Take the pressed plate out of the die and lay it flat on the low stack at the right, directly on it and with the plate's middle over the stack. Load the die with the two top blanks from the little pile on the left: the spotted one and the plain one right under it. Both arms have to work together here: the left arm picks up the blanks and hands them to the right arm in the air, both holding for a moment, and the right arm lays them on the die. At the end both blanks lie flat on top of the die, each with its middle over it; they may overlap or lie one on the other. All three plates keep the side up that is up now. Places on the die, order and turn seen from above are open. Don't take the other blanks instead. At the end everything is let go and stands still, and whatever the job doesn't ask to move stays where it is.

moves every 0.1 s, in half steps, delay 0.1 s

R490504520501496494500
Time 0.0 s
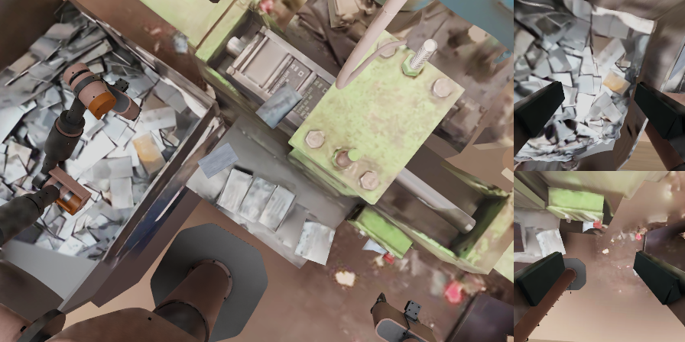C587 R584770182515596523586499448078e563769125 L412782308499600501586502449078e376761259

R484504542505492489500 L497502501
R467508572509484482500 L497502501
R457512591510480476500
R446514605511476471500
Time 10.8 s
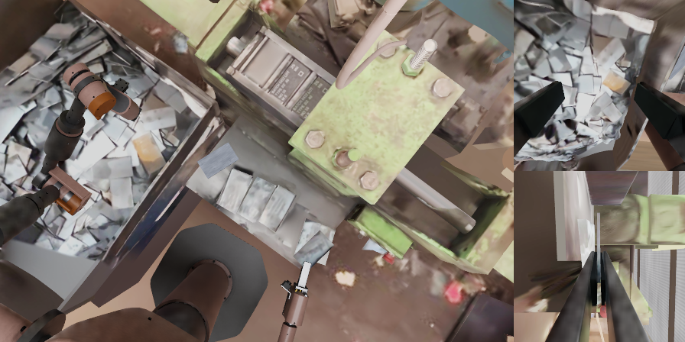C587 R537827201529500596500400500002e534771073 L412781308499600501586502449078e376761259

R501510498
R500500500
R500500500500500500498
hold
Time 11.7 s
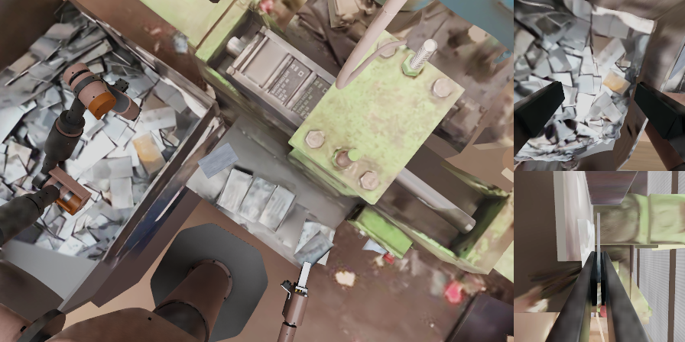C587 R537828201529500596500400500010e534771073 L412781308499600501586502449078e376761259

R501500498
hold
R492498479
R485498456
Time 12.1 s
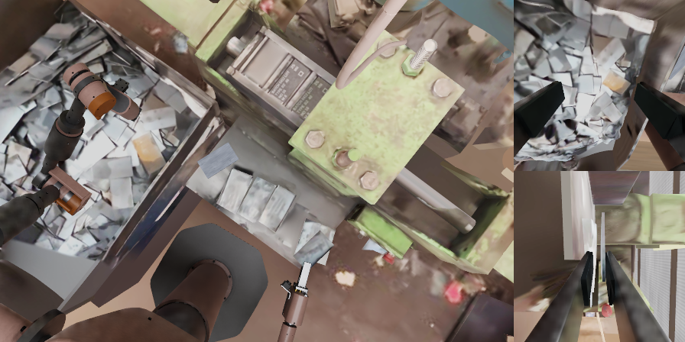C587 R537828200529501596500400500012e534770070 L412781308499600501586502449078e376761259

R481472443500496500500 L520506494500504500500
R482444442500492500500 L542510486500508500500
R490406468500486500500 L570514478500512500490
R500378496500482500500 L591518472498514499490
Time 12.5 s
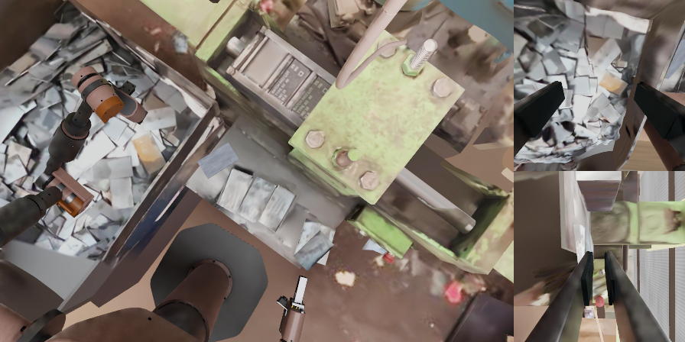C587 R533818190523501597501400501012e538764060 L420784305499600501584502445072e380761257

R503364507502480501500 L609522464498518499489
R502362508502480501500 L618524462500520500491
R485374528500478500500 L619526461500520500490
R470384548501478498500e529488495 L619526461498520499492e545480507
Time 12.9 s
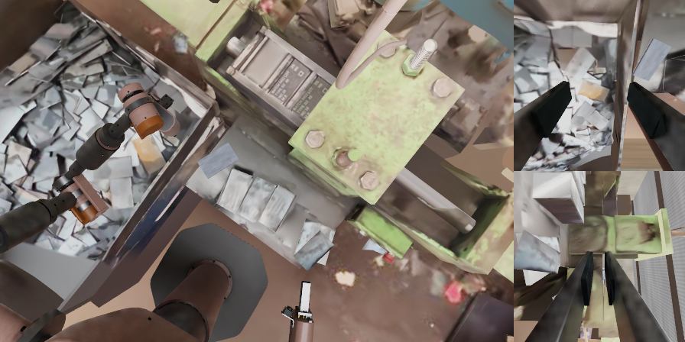C587 R531791194507502600500400502012e546756050 L444789298499600501576501435057e391759256

R453408572502478501505e500520526 L620524459498520499489e544472516
R437430590502476504505 L618524462500522500491
R430448600503478502505 L612536464500520500490
R428458604502480501500 L608548463499518502492
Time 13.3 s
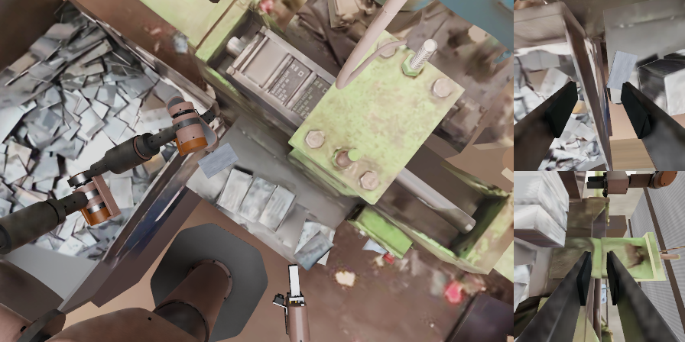C587 R518776211490501599500400501019e540762058 L469795290500600500566500425043e400755256

R425460606502480501500 L574580473499512502495e520480513
R427462605502480501500 L541608483500506500500e492494516
R435466596502482501506 L510610495
R442470586502484501506 L502600497
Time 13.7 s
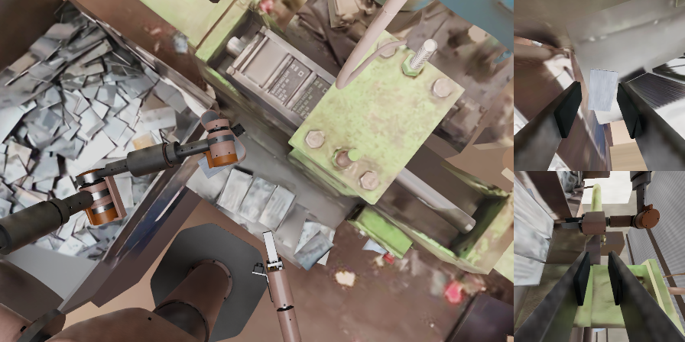C587 R503769232475501597500400501024e522772076 L480814287501600500561500421039e404753257

R457476565502488501500 L499576494
R469482546502492501500e475510555 L498554499e492494516
R485490524e483504527 L500526500e492490521
R497494508 L499506502
